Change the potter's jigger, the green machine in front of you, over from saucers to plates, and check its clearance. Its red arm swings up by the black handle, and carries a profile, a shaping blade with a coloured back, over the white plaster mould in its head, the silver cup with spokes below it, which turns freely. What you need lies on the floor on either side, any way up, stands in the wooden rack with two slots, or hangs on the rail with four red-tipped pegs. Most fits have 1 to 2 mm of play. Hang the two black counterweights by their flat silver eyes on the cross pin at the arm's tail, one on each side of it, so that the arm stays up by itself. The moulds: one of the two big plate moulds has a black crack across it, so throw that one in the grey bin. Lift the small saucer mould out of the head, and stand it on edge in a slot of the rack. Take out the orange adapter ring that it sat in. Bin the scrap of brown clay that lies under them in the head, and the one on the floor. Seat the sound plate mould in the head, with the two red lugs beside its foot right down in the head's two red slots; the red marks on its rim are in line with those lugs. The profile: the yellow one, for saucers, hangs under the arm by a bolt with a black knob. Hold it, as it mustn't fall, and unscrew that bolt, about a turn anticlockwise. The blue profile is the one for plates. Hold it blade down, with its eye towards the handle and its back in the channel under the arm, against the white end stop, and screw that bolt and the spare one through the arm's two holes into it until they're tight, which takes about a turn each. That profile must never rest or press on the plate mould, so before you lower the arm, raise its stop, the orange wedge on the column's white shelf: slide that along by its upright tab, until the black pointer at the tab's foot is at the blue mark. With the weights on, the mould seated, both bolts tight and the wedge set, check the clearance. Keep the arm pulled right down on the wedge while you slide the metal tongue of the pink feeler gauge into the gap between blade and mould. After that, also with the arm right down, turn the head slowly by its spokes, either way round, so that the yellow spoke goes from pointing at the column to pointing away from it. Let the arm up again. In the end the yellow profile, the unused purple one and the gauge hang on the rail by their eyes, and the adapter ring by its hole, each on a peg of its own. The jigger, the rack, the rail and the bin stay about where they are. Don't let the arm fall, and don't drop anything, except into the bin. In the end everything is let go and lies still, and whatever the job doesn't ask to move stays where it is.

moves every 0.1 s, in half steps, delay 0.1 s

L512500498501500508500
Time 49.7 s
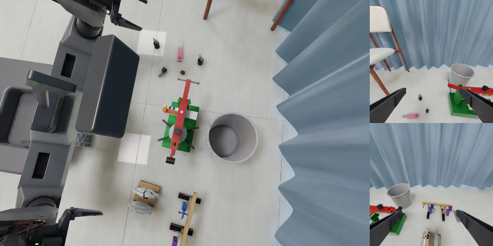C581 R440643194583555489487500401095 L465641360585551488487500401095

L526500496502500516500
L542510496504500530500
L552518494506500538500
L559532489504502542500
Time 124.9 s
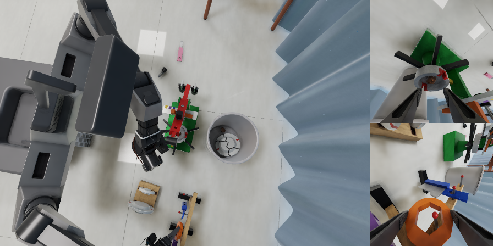C581 R490732164563561549529424558074 L483718270555578529455498590039

R498504502
hold
hold
hold
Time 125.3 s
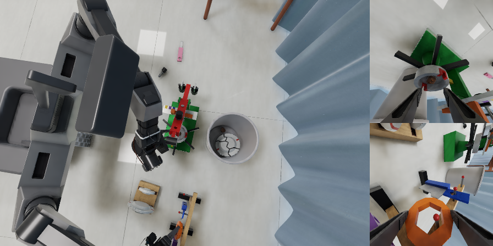C581 R490733164562561549529424558074 L483718270555578529455498590039

hold
R500500500500500500514 L517516506498500500500
R500500500500500500514 L534534513494500501500
R500500498500500500511 L538548525
L532548527
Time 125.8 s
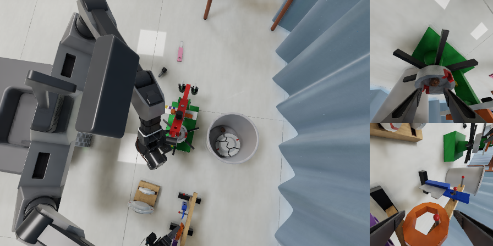C581 R490733164562561549529424558086 L489723271555579527456501590039

L514532514
R489488492 L501520508
R480480485 L496512501
R479478481 L500510500
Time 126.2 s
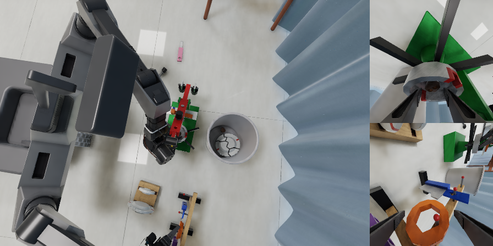C581 R489733164562561549529424558086 L492727273555579527455501589039

R487478480 L498510500
R490480485 L498508500500500502461
R490482489 L498506500500502502461
R490484489 L498504498500502500476
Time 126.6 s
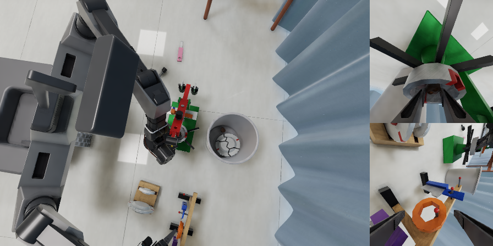C581 R486730161562561549530424558086 L493728273555579527455501589026

R490484489 L496504501500500500476
R490484489 L496504501500500502476
R492484489 L496502501
R497488492 L496504501
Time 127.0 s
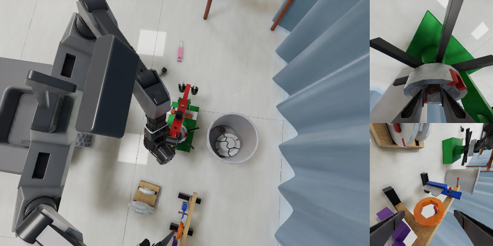C581 R484728160562561549530424558086 L493728273556579527456501590025

R499492496 L496502501
R500494498
R500494498
R500494498
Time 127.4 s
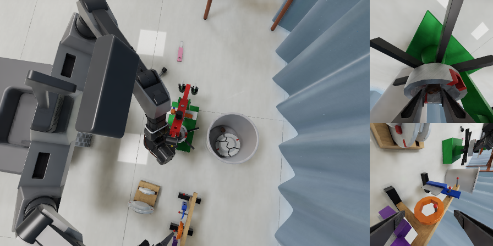C581 R484728160562562549530424558086 L493728273556579527455501589025

R500494498
R500496498
hold
hold
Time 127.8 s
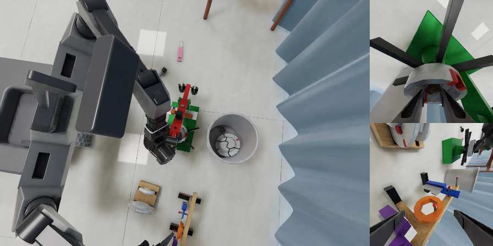C581 R484727159562561549530424558086 L493728273556579527455501589025

hold
R499498504503506506460 L498476500
R499496508505514509460 L496450501
R498490510508520515460 L485434510501498496490
R496488513511522517479 L482422513501494492490
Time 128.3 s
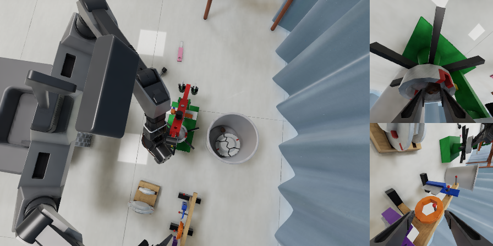C581 R483726160562563546538424553047 L490725275554580528455499589025

R500488512508516511492 L486438514501496494490
R502490512505512509500 L486442516501496492490
R500492510506516511500 L482434525498492488490
R500490510506518513500 L476428528498494488490
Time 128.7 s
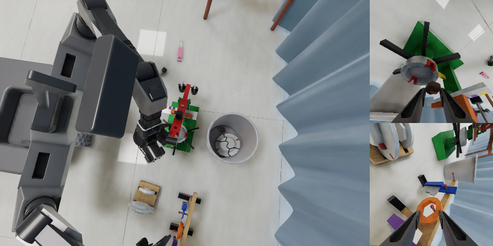C581 R481725161562567542551426543033 L484715279555578531451500587025

R500492510505510507500 L486444514499498490490
R501492510505512507500 L492442513497496490490
R499494508506518511500 L491432520492492487490
R498492512506518511500 L489422522492494485490
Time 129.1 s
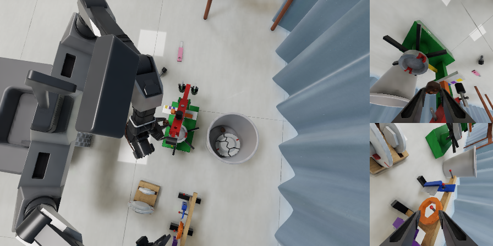C581 R481723162561570538562428533033 L479706284557575532448504585025

R501492510505510507500 L495440509492496489490
R500492510505510507500 L500440510490496487490
R499492508506516511500 L500428514483492484490
R496494511506518513500 L498416516483492484490
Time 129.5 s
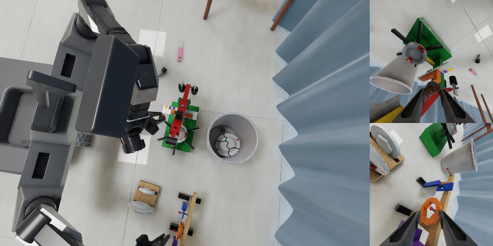C581 R480722163560572534569432523033 L476695288561573530444513582025

R500494510505512509500 L503436508488494488490
R498494510505514509500 L511438504484494488490
R497494509506520513500 L515426508478490485490
R496494513506518513500 L518420509476490485490
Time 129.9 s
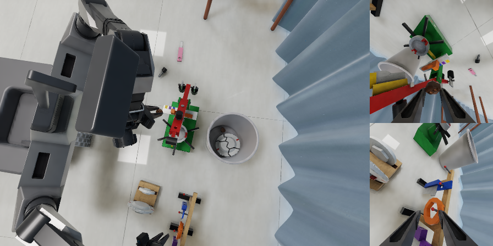C581 R478721164557576530577437511033 L475684291564572526441524577025

R498492512506518511500 L529420506476488487490
R496492513506520513500 L542422508476486487490
R496492513506518513500 L548424507476486487490
R496492513506518513500 L561436505484488490490
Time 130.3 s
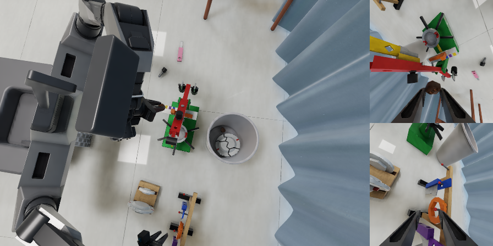C581 R477720166554580526583445497033 L479672293567571521437539568025

R496494511506520511500 L573448503493492493490
R496496511506518511500 L582456506493490493490
R497498509503510508500 L559466505493490493490
R497496509503512508500 L561476503499494494490
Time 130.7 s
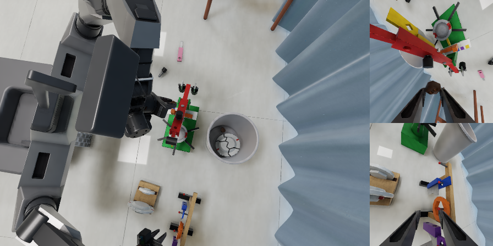C581 R476719167550584522586452484033 L490664293568570520436543563025

R493498509504518512500 L572486497508502497490
R492496513506520513500 L587488499508500497490
R498496510503512508500 L561486503503496495490
R497496509503512508500 L558496497506498497490
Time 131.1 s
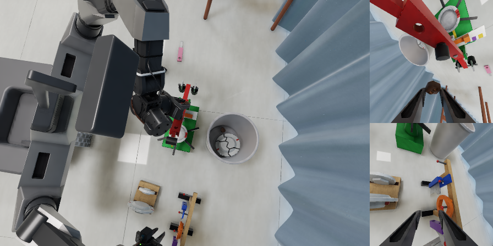C581 R474719168546587519587459472033 L502663293568570522437540567025

R493498509506518511500 L567506488514508500490
R492498511506520511500 L581514488514506498490
R498498510503512508500 L554510494510502499490
R496500511501512508500 L549516493510504499490
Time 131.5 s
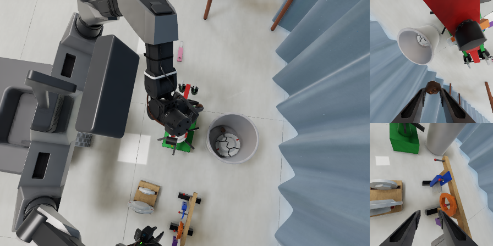C581 R472718169542589516586467460033 L514665291569569524441534573025

R493500509503518510500 L558524483512510500490
R490498512506518511500 L568532484512508500490
R495498509503512508500 L547522491510504500490
R497498509501512508500 L543526487508506499490
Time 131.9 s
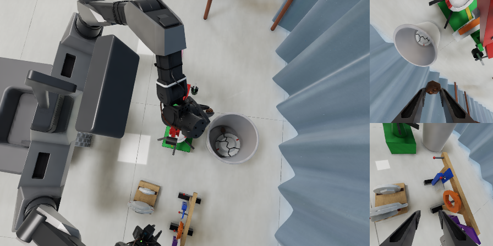C581 R470718170538592514582474449033 L524672287569568525445527579025

R491500509504518512500 L548536481510512500490
R490500512504520512500 L554546480512510502490
R495500509501512506500 L539532490510506500490
R496500511503512508500 L530536487508508501490
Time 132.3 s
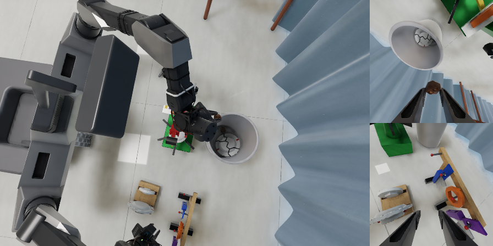C581 R469718171533594511577480440033 L531678283569568523452521585025

R491500509504520512500 L533548481509512503490
R493500509501520510500 L539558478509512503490
R499500508501512506500 L527542490508506501490
R495502509503514508500 L521544491506506501490
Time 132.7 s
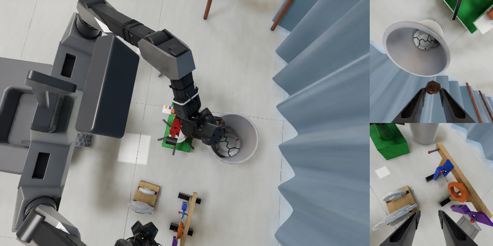C581 R467718173528596509570486430033 L537688279569569520459516590025

R493502509501520510500 L522554483507512503490
R497500509501520510500 L524558482507510503490
R494502513504524512500 L515562490507510503490
R490502512502530514500 L510556488507510503490
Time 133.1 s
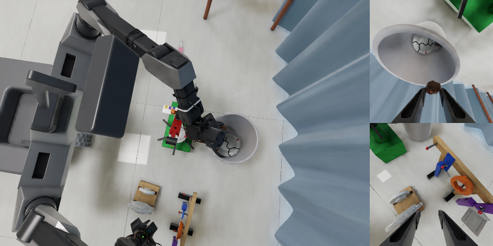C581 R463719174520598508557495418033 L540700275568571515467512594025

R490504514502532514500 L507530495
R490504514502532514500 L508506501
R490506514500532514500 L507494503
R490506514500532514500 L510486502
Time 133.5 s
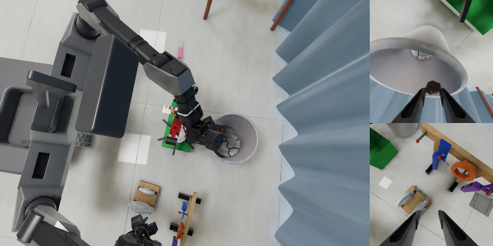C581 R460719176511599505538501407033 L540706274567572515469509594025

R488508514502532514500 L510486502
R486510514500532514500 L510486502
R484512513498532516500 L509490503
R484514515500532516500 L505492503
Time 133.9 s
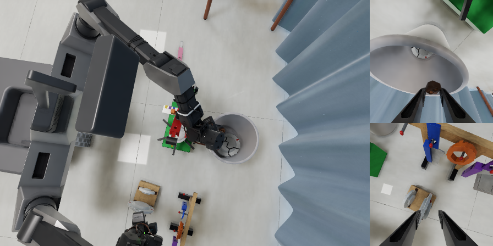C581 R456720179502600504513504401033 L540705274568572515469510595025

R484514513500534514500 L505494503
R482516513498530514500 L502496502
R487512508500518510500
R491512507499514508500
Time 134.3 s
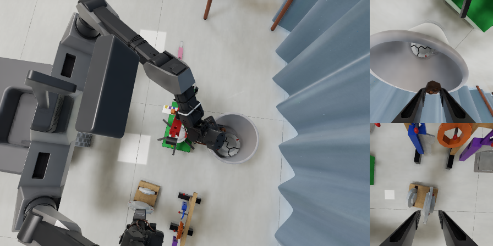C581 R453722180493600504490504401033 L541704274568571515469510594025

R489510506499516508500
R487512508499516508500
R491510507499512506500
R491510507499512506500
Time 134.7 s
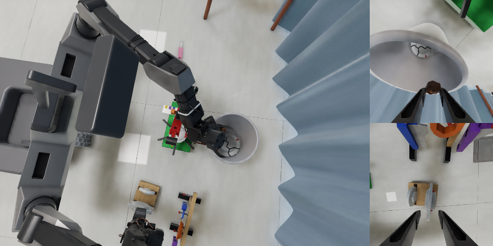C581 R450723182488599505478502403033 L541704274568571516469510594025

R489510506499516508500
R492508503499508506500
R498508502
R500506502
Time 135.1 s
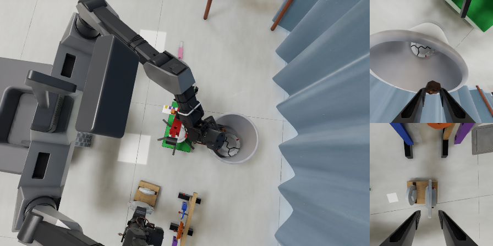C581 R449724182485599506471501404033 L541704274568571516469510594025

R500506502
R502504502
R500504502
hold
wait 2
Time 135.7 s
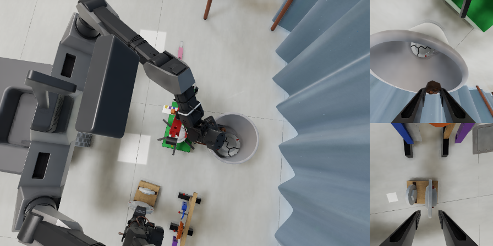C581 R448725183485599505471501404033 L541704274568571516469510594025

hold
hold
R500522498500502500500 L500500500500500500530
R499538496502504498500 L500500500498500500530
R495542497 L500500500500500500524
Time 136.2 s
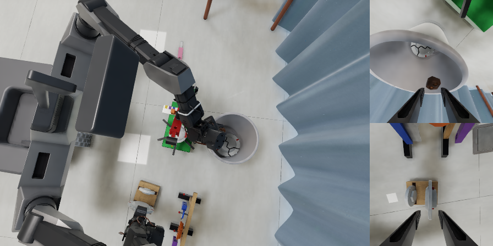C581 R449727182486599505471501404033 L541704274568571516469509594040

R490536500 L500500500500500500505
R492530501
R492524503
R494520503
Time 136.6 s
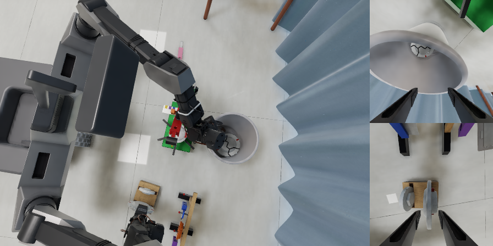C581 R448734182486599506470501405033 L541704274568571516469509594054

R496518503
R498516502
R498514502
R498514502
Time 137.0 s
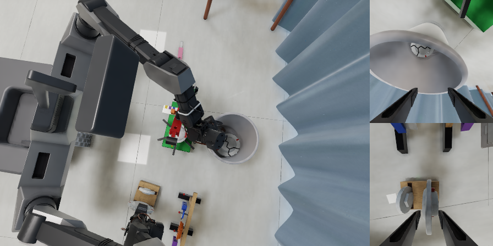C581 R447736182486599506470501405033 L541704274568571516469509594054

R498510502
R498506502500498500468
R500502500500500500468
R502500500500500500482
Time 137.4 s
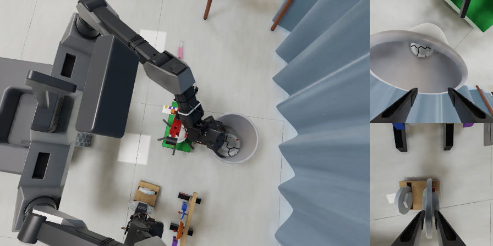C581 R447738183485599506470501405014 L541704274568571516469509594054

R502500500500500500491
R504500499500500498491
R502500500500500498491
hold
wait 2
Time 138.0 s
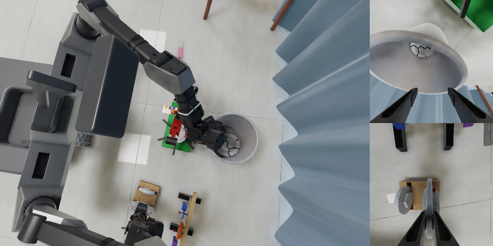C581 R447738183485599506470501405010 L541704274568571516469509594054

hold
R500478500502500500491
R496454499
R498436498
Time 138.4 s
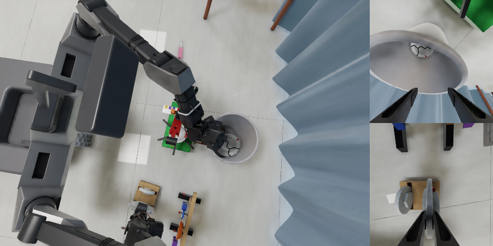C581 R447735183486599506470502405010 L541704274568571516469509595054

R502430500
R513426504514498496491
R522422509527498492491
R533424507528500488491
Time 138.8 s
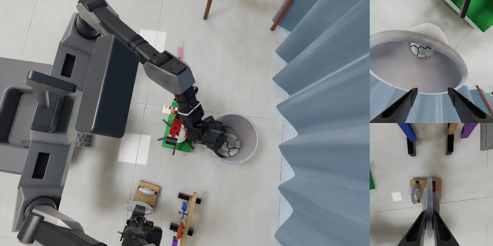C581 R448725185487598514471510405010 L541704274568571516469509595054

R542428510530498485491
R549434519532494485491
R548440525532494485491
R546448538532496487491
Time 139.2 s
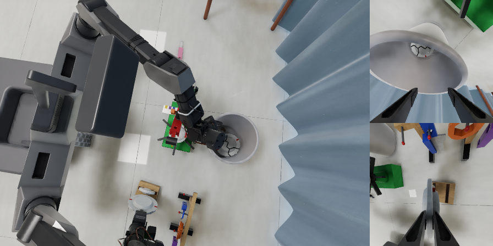C581 R455712190494593537476535409010 L541704274568571516469509595054

R543454546531496489491
R529470532521496493491
R528476540521496493491
R532474554529496492491
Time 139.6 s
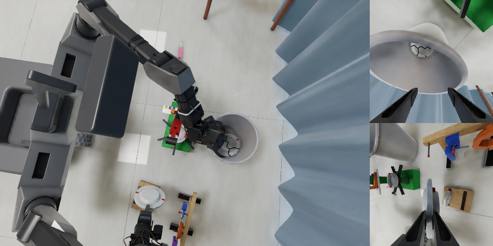C581 R462706197500585553481552417010 L541704274568571516469509595054

R525480545523496494491
R523488545522498497491
R527490559530498496491
R524492555526498496491
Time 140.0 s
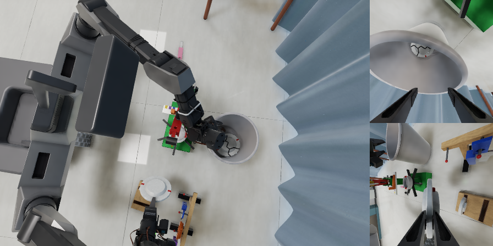C581 R469702206504574567487567427010 L541704274568571516469509595054

R521498556524498498491
R524500565528498498491
R522502563526498498491
R518506566526498498491
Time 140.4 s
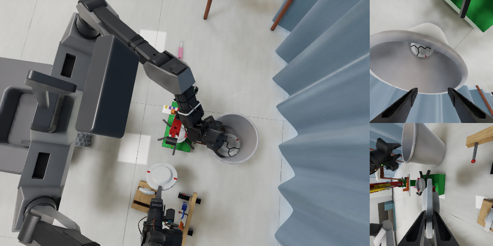C581 R475702217506562578490579439010 L541704274568571516469509595054

R521508570528498498491
R519510572526498498491
R517512572526498500491
R515512575528498500491
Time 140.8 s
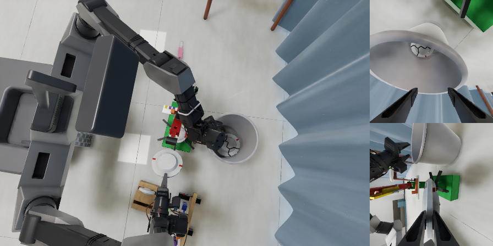C581 R481703231507546589492589455010 L541704274568571516469509595054

R518516576526496498491
R516518577526496498491
R516518577526496498491
R513518571524496498491
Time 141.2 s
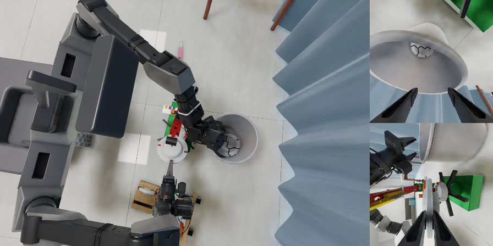C581 R486707245508530595495595470010 L541704274568571516469509595054

R503512546516496500491
R502510538514496498491
R510506537514498500491
R510506539514498498491
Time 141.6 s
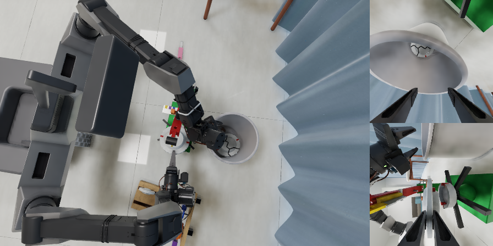C581 R488709252507522597495598478010 L541704274568571516469509595054

R503506534512498498491
R502504524510498499491
R498506514508496499491
R497510509
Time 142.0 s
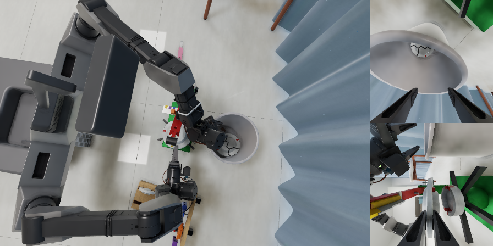C581 R490711258507516598497599484010 L541704274568571516469509595054

R499512506
R499510506
R497510507
R497508507
